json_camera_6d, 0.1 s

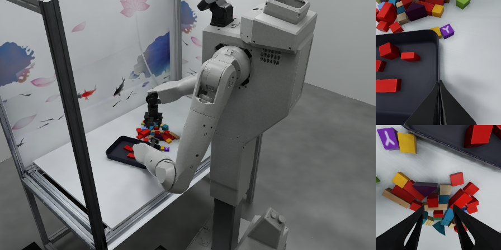R -204 16 2168, 0 83 56, -100 -4 6, 56. L -196 189 1991, 17 30 94, 91 33 -27, 3. Base. Camera 1311, 0 -83 -56
{"right": {"position": [-0.204, 0.016, 2.168], "rotation": [-0.070, 0.559, -0.826, -0.998, -0.043, 0.056], "gripper": 0.056}, "left": {"position": [-0.196, 0.189, 1.991], "rotation": [0.387, -0.897, 0.215, 0.906, 0.326, -0.271], "gripper": 0.003}, "base": [0.000, 0.000, 0.000]}

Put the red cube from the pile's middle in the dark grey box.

{"right": {"position": [-0.196, 0.012, 2.173], "rotation": [-0.040, 0.559, -0.828, -0.999, -0.028, 0.029], "gripper": 0.057}, "left": {"position": [-0.196, 0.189, 1.991], "rotation": [0.387, -0.896, 0.216, 0.906, 0.326, -0.270], "gripper": 0.000}, "base": [0.000, 0.000, 0.001]}
